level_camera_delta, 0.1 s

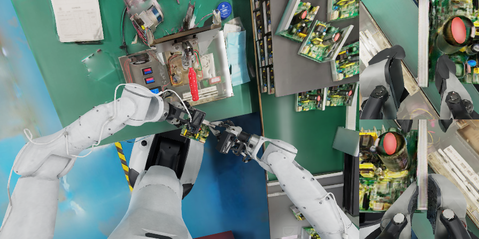R 120 554 -142, -81 50 32, 37 0 93, 8. L 48 550 -110, 72 64 -27, -36 0 -93, 29. Camera 777, -1 98 -21, 100 1 0

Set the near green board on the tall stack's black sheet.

R500500500500500500492 L484483505500500500502
